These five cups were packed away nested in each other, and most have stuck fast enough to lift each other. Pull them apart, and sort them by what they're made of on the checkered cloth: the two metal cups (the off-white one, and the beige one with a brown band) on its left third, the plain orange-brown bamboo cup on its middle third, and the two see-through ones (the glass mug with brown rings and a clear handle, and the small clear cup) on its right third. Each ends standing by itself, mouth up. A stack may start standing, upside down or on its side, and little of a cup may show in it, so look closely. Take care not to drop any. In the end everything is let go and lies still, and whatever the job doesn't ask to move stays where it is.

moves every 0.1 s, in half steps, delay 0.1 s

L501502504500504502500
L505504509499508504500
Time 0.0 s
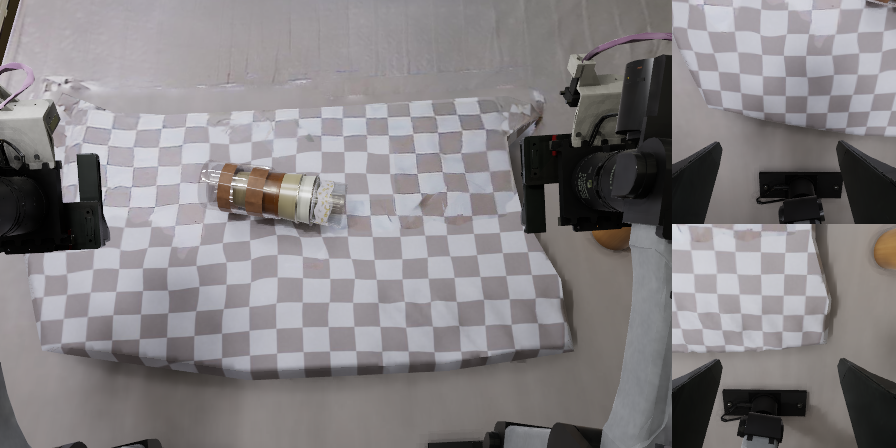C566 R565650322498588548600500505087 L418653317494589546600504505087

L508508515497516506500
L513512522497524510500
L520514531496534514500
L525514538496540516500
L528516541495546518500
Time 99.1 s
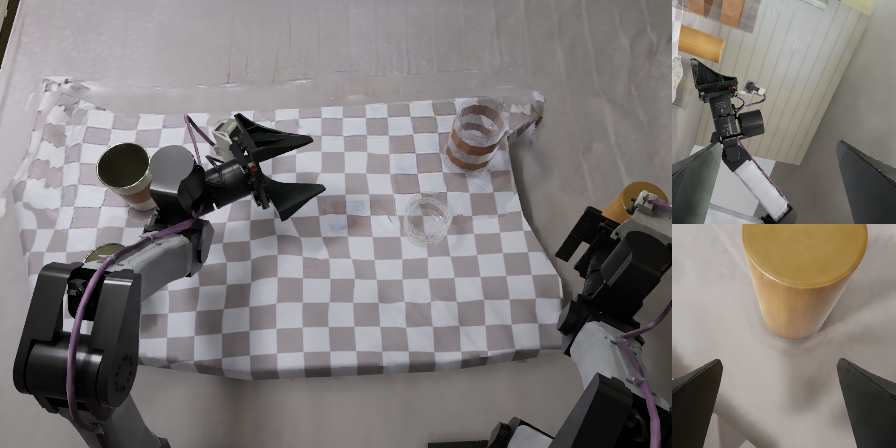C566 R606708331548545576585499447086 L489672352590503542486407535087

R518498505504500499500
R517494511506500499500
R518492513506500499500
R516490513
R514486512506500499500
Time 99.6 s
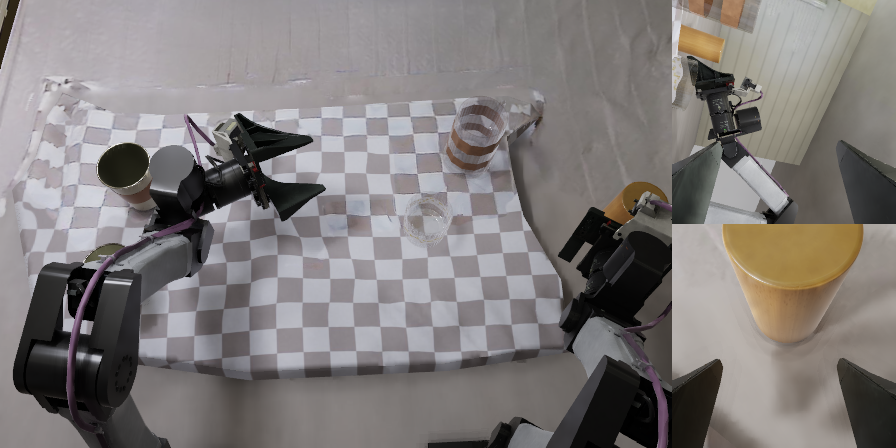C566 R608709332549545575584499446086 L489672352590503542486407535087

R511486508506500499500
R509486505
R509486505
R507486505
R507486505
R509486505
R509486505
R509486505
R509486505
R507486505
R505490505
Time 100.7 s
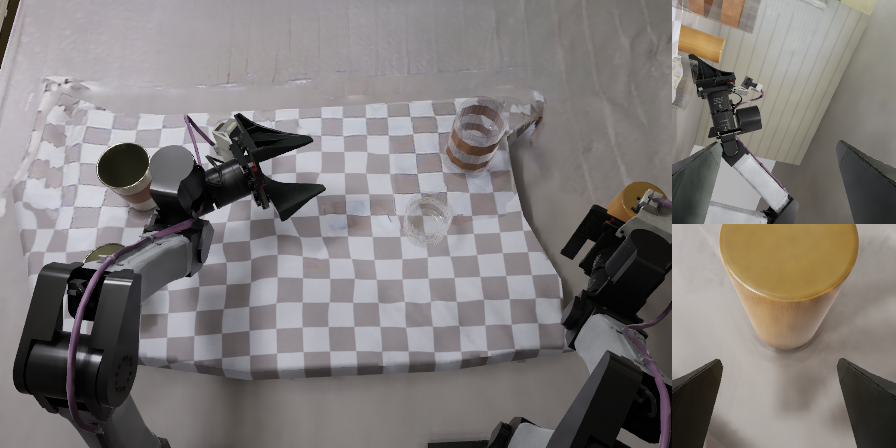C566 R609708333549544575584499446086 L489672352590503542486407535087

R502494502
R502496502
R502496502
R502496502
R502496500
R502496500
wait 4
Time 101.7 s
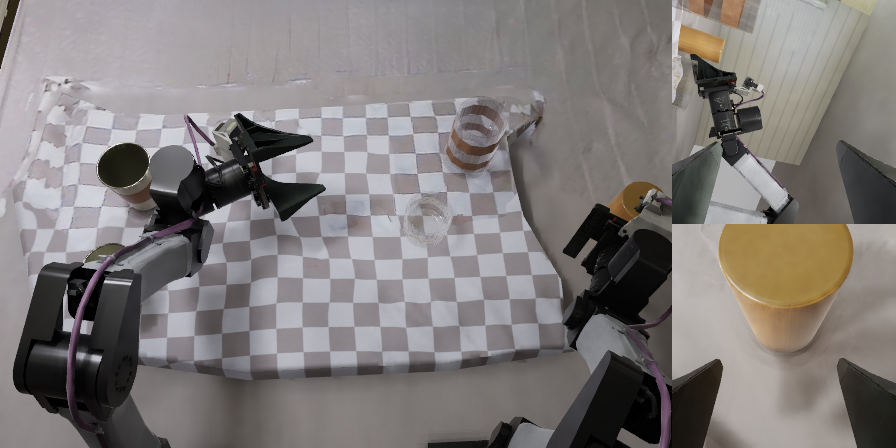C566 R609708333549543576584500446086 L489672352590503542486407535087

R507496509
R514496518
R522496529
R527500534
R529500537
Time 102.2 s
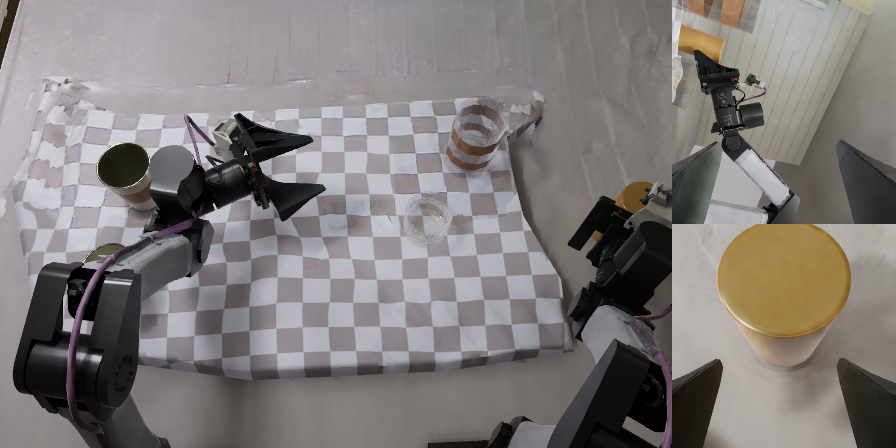C566 R612707337549542576584500446086 L489672352590503542486407535087

R527502538
R525504538
R525506536
R520508529
R515508522
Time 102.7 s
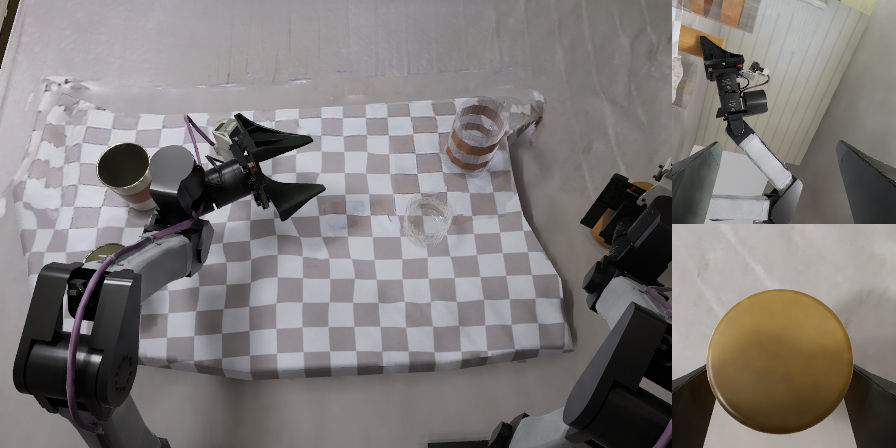C566 R619706346549541577584500446086 L489672352590503542486407535087

R506510511
R501512504
R498512498496502501460
R498512498496502501460
R498510498496500501460
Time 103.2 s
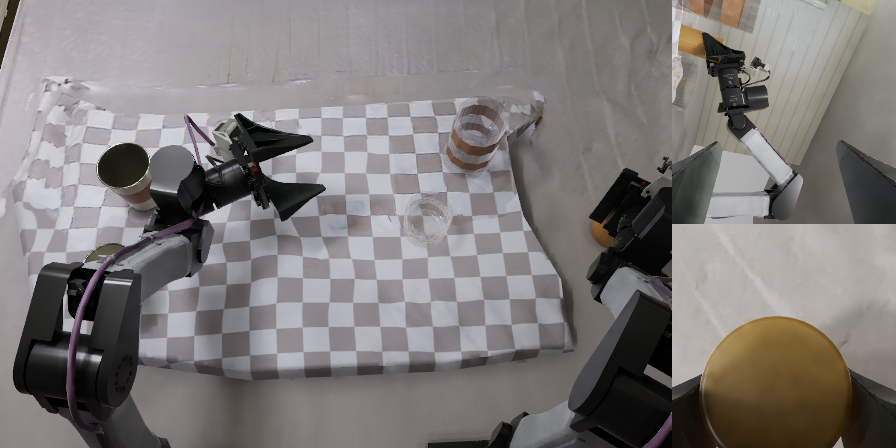C566 R620706348549541577584500446071 L489672352590503542486407535087

R496510497496500501460
R498510498496500501460
R498510498
R498494500
R500476500500500500490
R498446502
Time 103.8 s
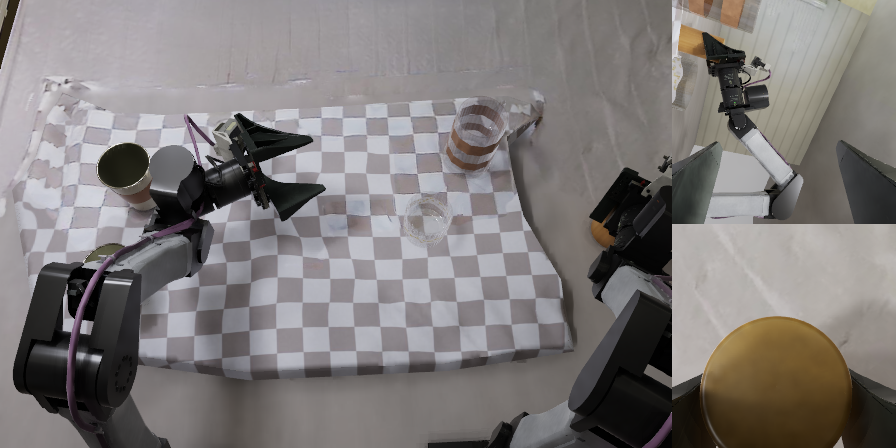C566 R620706348549543576584500446071 L489672352590503542486407535087

R493418503506500499490
R495418505511500496490
R487400516519500497490
R475396519518498505490
R471400518517500507490
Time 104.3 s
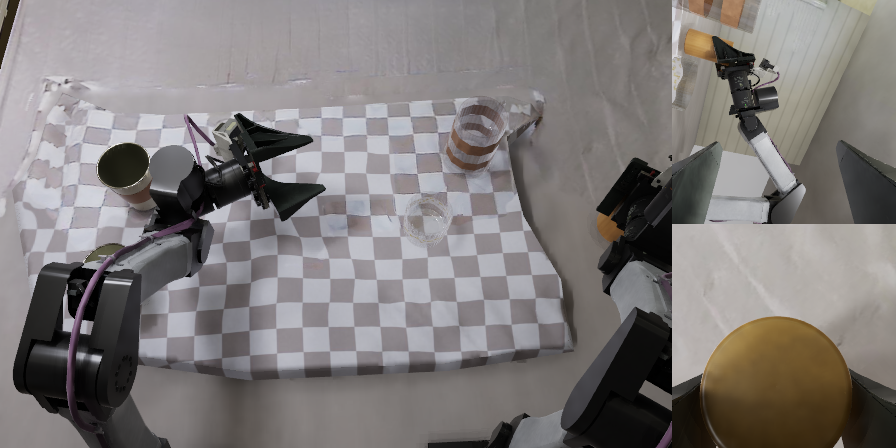C566 R619698347548545575584502445071 L489672352590503542486407535087

R460388524525498510490
R450386527527496512490
R442388526526496516490
R454406522525496512490
R449408519524496514490
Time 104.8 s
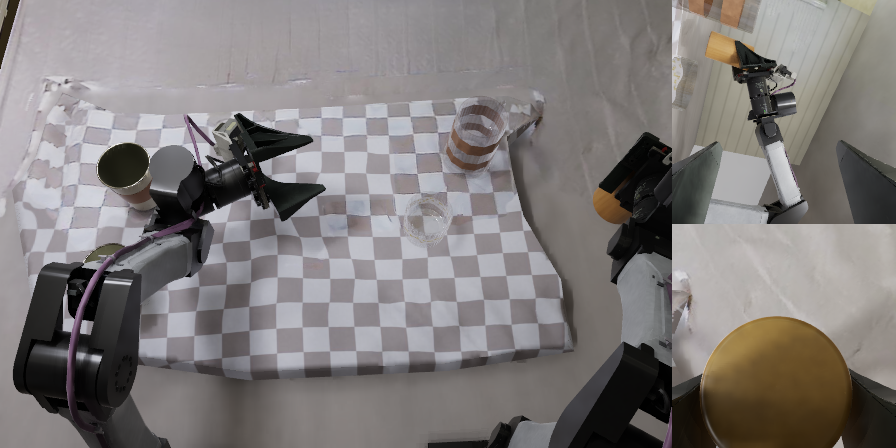C566 R614684351545542579584512447071 L489672352590503542486407535087

R441410514523496520490
R431400518527496522490
R445408516526496516490
R441408514526496518490
R436414509523496522490
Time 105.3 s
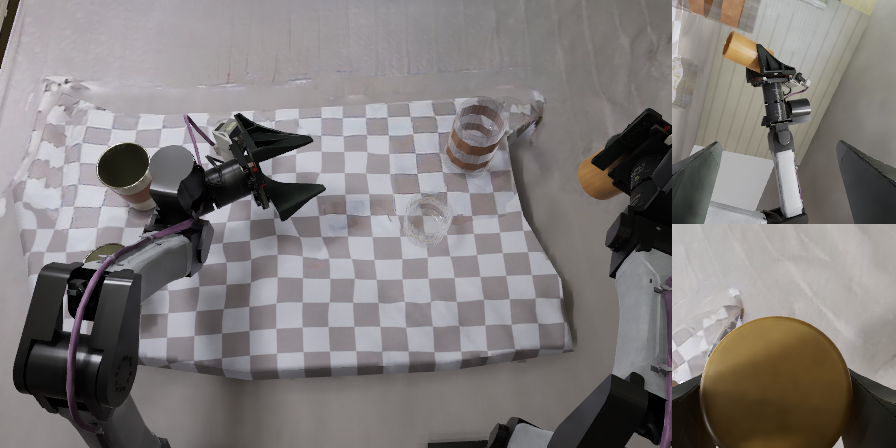C566 R605673354539538584582527450071 L489672352590503542486407535087

R424406511526494526490
R440414509525494520490
R436414507525494524490
R428418506524494528490
R420418507524492530490
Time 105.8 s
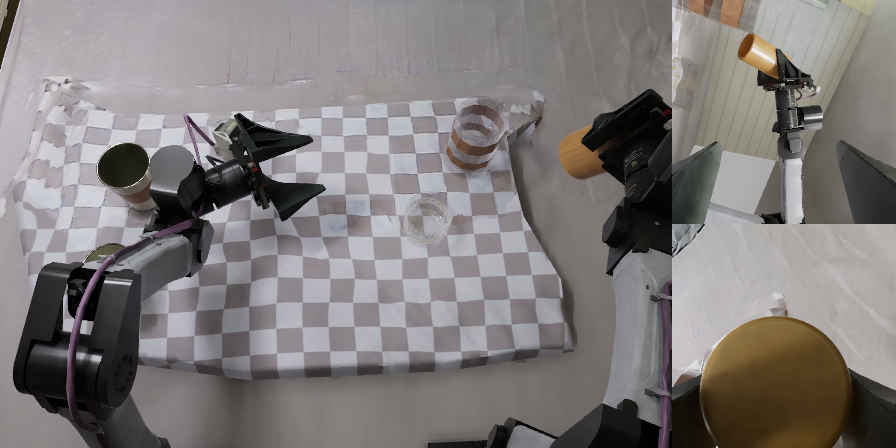C566 R595664356531535588578543455071 L489672352590503542486407535087

R416410506528492532490
R415408504527492536490
R423418501525492534490
R419420500525490536490 L497496493504498501500
R413422499524490540490 L494494487506496501500
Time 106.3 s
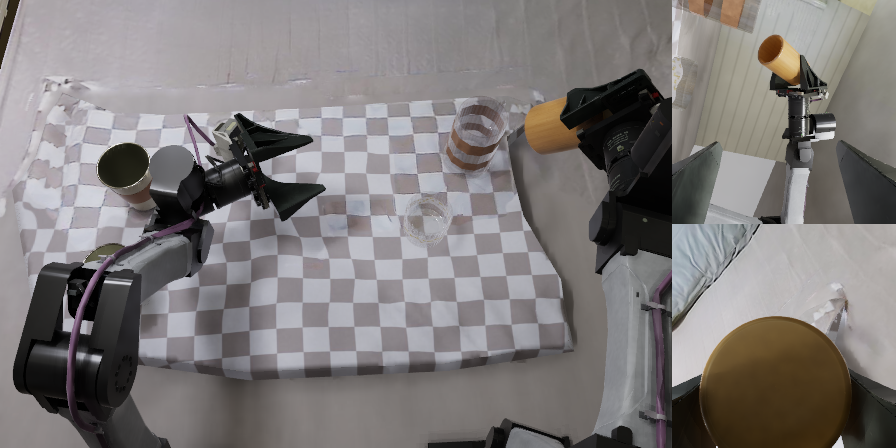C566 R583655359521530593571561464071 L489672352590503542486407535087

R423430499521490535490 L494494485506496501500
R420430496521488537490 L491488478512490504500
R417428498520488541490 L488486470515486506500
R428436496517490535490 L489488478513486506500
R424432497519488539490 L497486481521480509500
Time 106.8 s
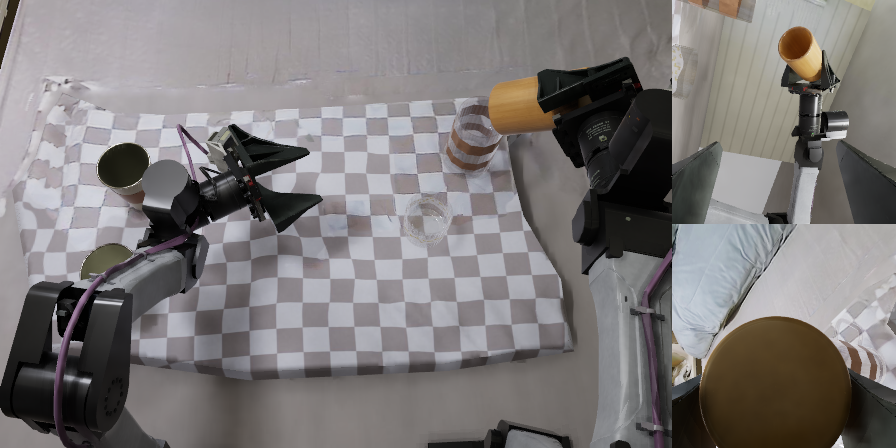C566 R568648362508526596556579474071 L487669345589502545487405529087

R420432496520488543490 L501490480525474512500
R405430498519484549490 L509490483530468515500
R401436500518482553490 L520486489534464515500
R403444500514482555490 L524486500536462517500
R405458502510480556490 L523490509534458519500
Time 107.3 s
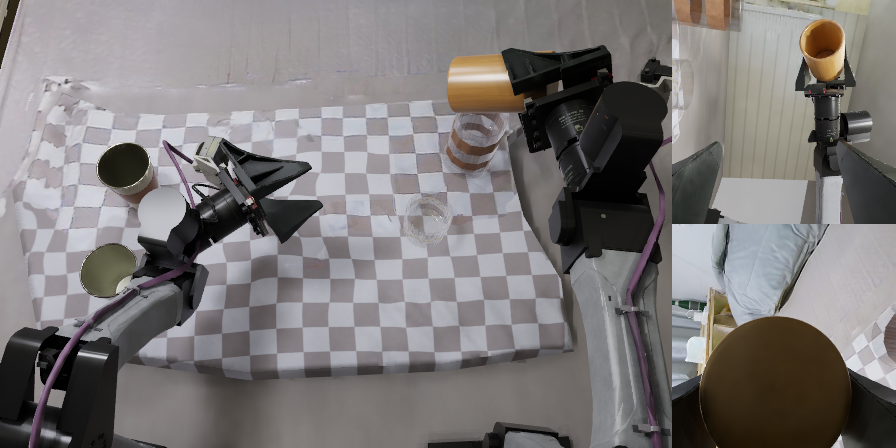C566 R554642364495518598537592485071 L489666340582499557490401512087

R406478504504480557490 L521488519534456519500
R408496507500478557490 L523488522532454519500
R407526511494476556490 L521486525529452520500
R409548511488476557490 L519484525527450520500
R410568509482476554490 L516480529527450522500
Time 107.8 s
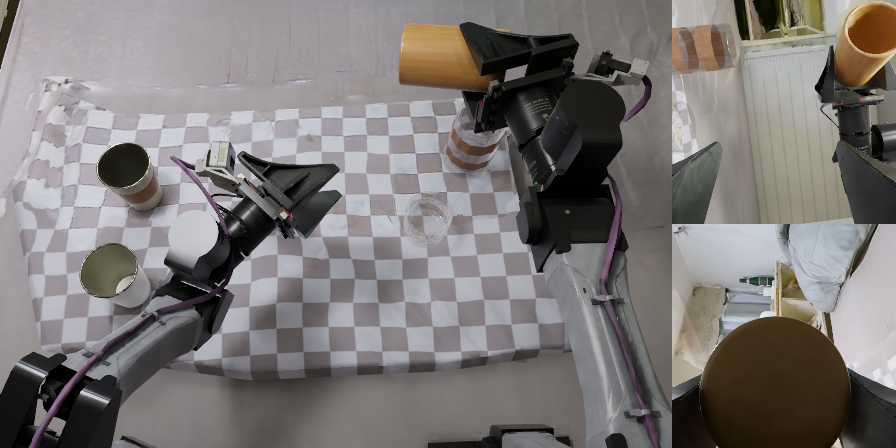C566 R534636367476504597504600497071 L497662340567492574502401488087

R412574507480476552490 L514480530525448522500
R437560501482482538490 L506482529518460517500
R446564498483484534490 L504470529518460517500
R448564494487484532490 L508460529518460515500
R453560493486486526490 L511458522516468513500
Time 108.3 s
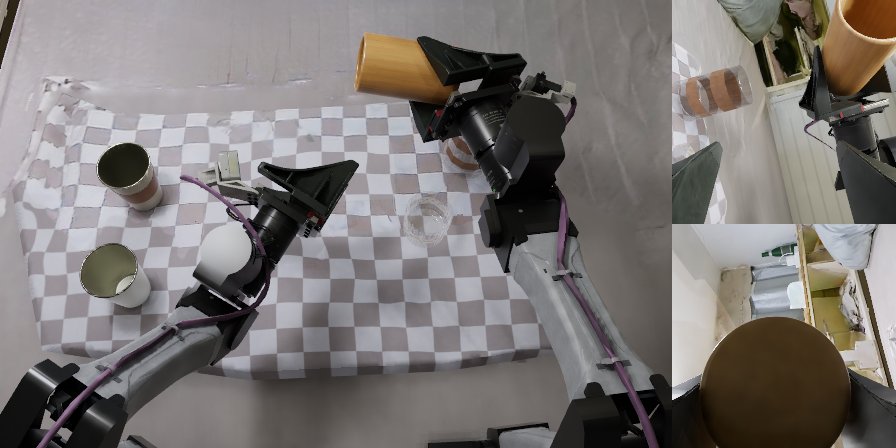C566 R523644369466501594482598493071 L501662342552492585517403480087

R457572492483486522490 L504460525515468510500
R463562491485490520490 L502468525510470512500
R465556489487490518490 L505468521511472510500
R467554489488490514490 L506472525509476509500
R473550490488492512490 L506476529507478509500
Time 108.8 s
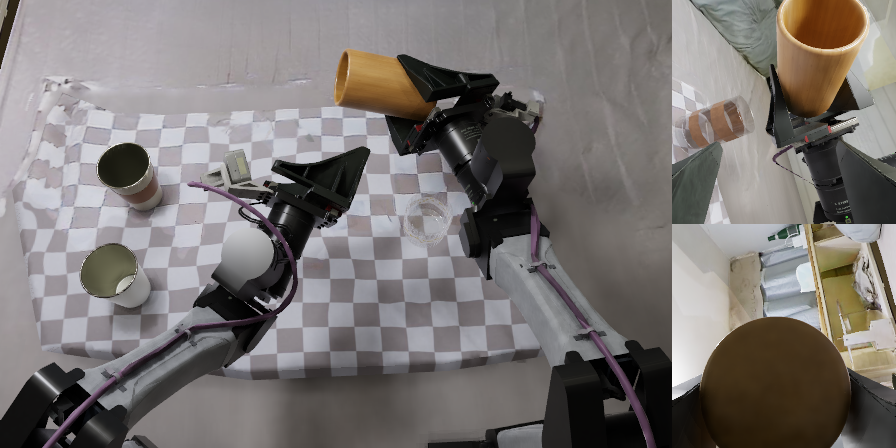C566 R516653369459499591470595488071 L502656345537487592528407476087

R477544489489494508490 L508482531505482509500
R479538489489494506490 L510496526501486508500
R483530489491496505490 L513504524499490508500
R485526490493496503490 L515504524499494506500
R487524490493496503490 L516500527499494504500
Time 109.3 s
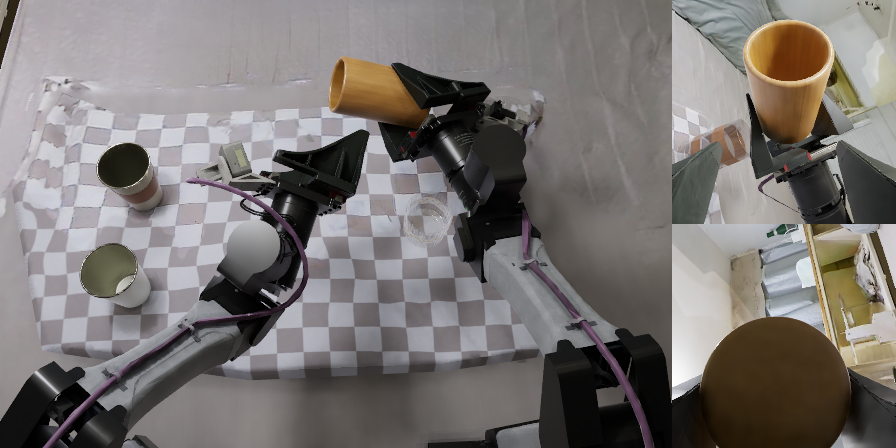C566 R514655368458500591467593485071 L502652348530485594532409475087

R487526490493496503490 L515502524499496504500
R487526490492496503490 L513506520497496504500
R487526490492498503490 L512508518
R487526492492498501490 L510508516
R487526492492498501490 L510506516
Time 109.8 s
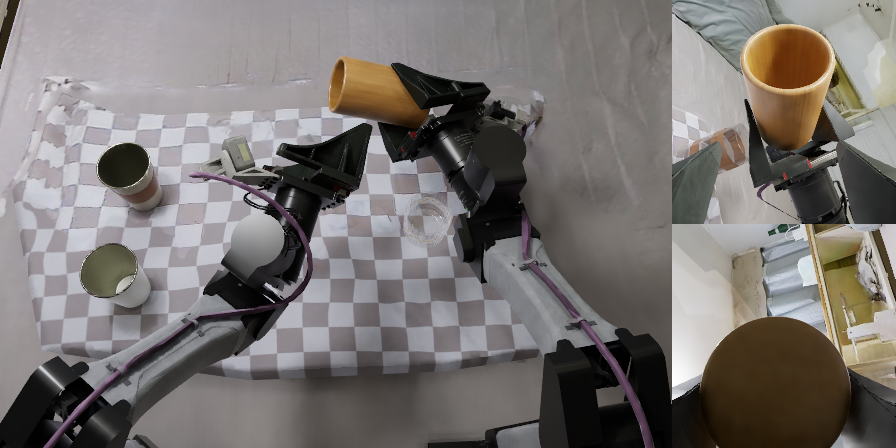C566 R514655368458499591467593486071 L502651349530485594533409475087

R487526492492498501490 L510508516
R489526492492498501490 L510508516
R489526492492498501490 L510506516
R491524493494498501490 L510506516
R493520493494498501490 L510506516
R493520495 L510508516
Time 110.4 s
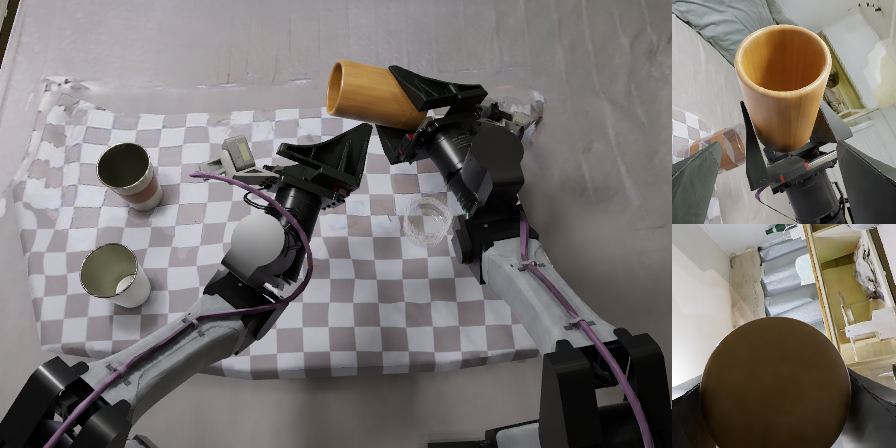C566 R513656368457500590467593484071 L502652349530485594533409475087

R493518495 L510508516
R493516495 L508508511
R493516495 L507504509
R493516495 L507504509
R493518495 L507504507
R493516495 L507504507
R495516495 L507504507
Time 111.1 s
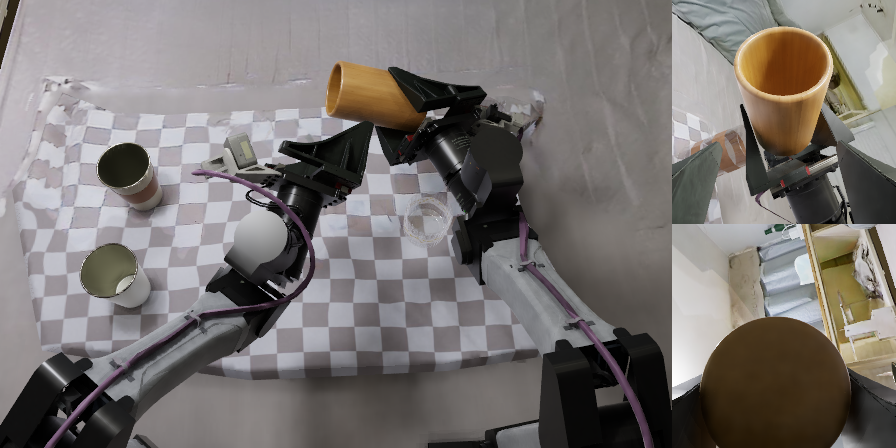C566 R513657367457500590467593484071 L503652350529486594533409476087

R497514495 L507504507
R497514495 L507504507
R496512497 L507504507
R496512497 L505504507
R496512497 L506504503
R496512497 L504502501
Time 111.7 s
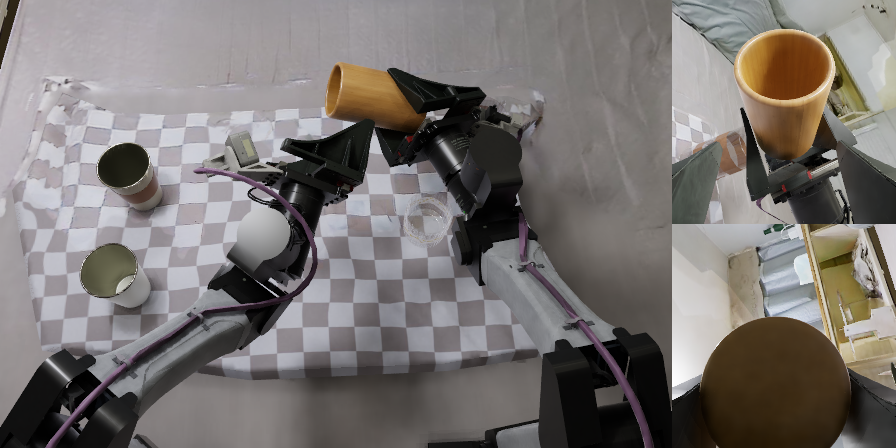C566 R513657367457501590467593484071 L503652351529486595534409477087

R496512497
R496512497 L504500501
R496510497 L504500501
R498508498 L504500499
R498504498 L504500499
L504500499
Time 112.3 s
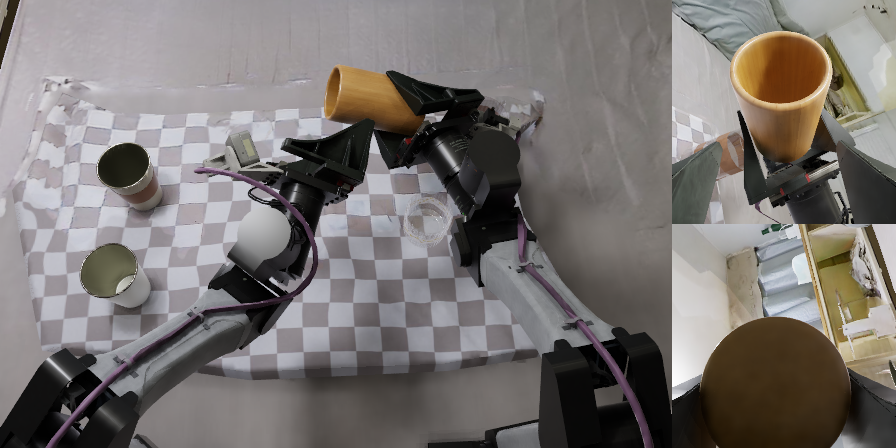C566 R513658367456502590467593482071 L503652352529486595534409477087

L504500499
L504500499
L504500499
L504500499
L504500499
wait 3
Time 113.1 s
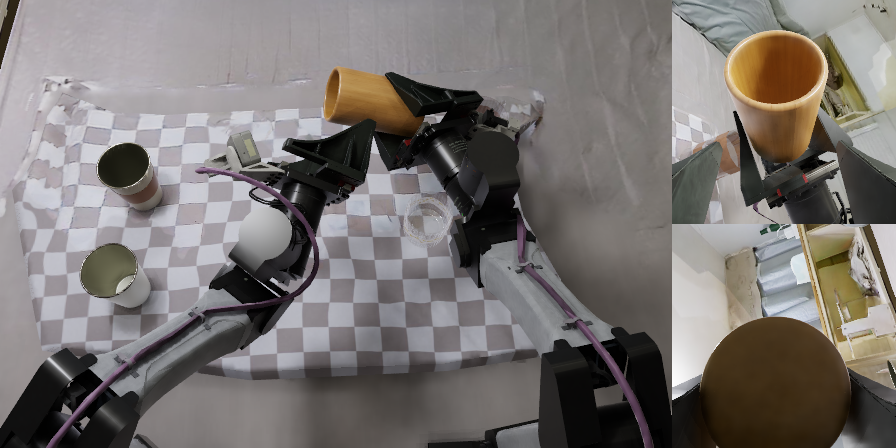C566 R512658367456502590467593482071 L504652351529486595534409477087

hold
L500494512502498500500
L499490524
L498486540504496501500
L495484548504496501500
L492490539
L489492535
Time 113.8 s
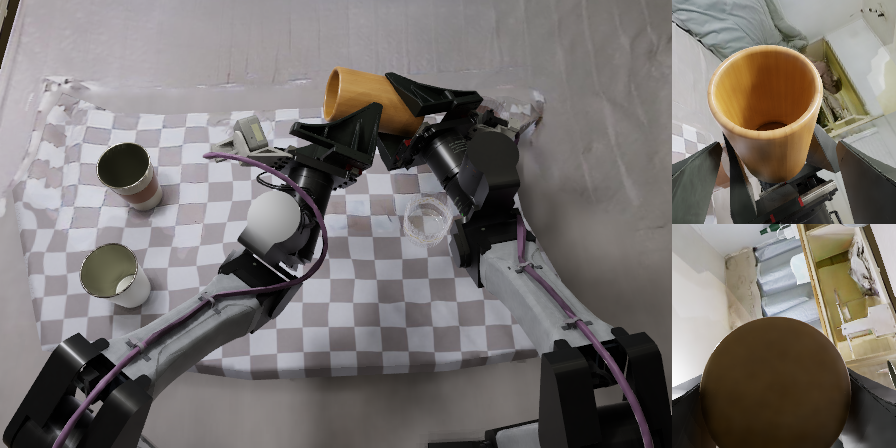C566 R512658367456502590467593482071 L505650358527485595534409476087

L494492529
L496492530
L496494526
L497496518
L495496518
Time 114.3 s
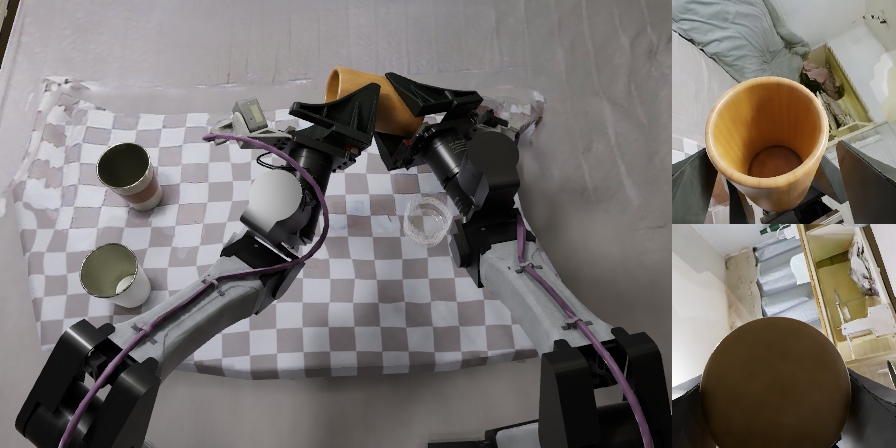C566 R512658367456502590467593482071 L505649363526485595535409476087

L497496518
L497498522
L497498520
L496500514
L495500507
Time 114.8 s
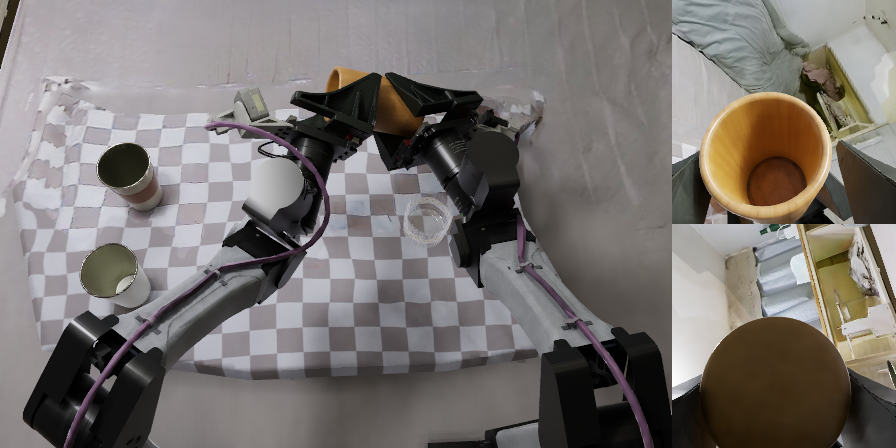C566 R512658367456502590467593482071 L505648366526485595535410476087

L493500505500502500460
L493500505500502500460
L496494501502502498460
L496492499502502498460
L496494501502502498460
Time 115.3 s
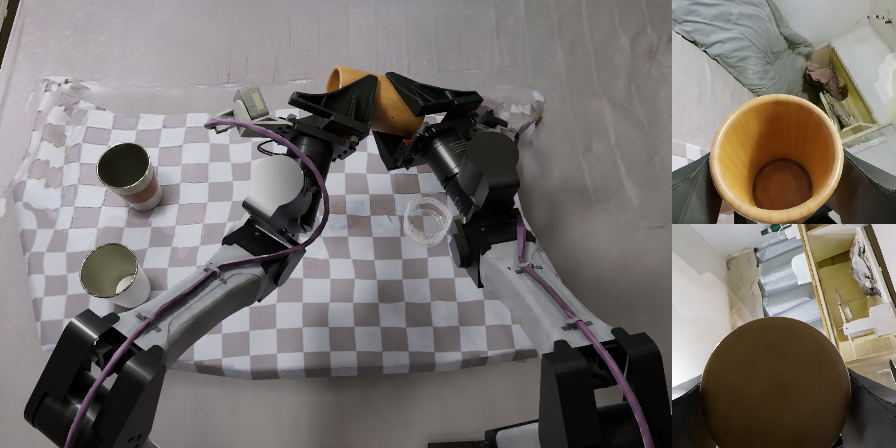C566 R512658367456502590466592481071 L505649366526486596536410477071

L495492503
L495494503
L496492501
L496492501
L496494501
L495492503
L493494503
L496494501
L496494501
L496494501
L495494503
L495494503
L498494502
L498494502
R500500500502500500517 L496492501
R500500500502500500517 L498494502
R498500500500500500515 L498494500
L498492500
